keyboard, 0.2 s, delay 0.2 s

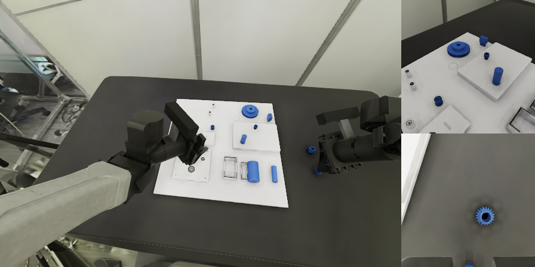R 333 484 176, -10 93 34, 98 3 20, 6. L -19 446 246, 73 42 54, 60 0 -80, 43. Camera 515, -4 84 54, 100 4 0

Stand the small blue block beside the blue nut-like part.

R> f5 x5 L> x1
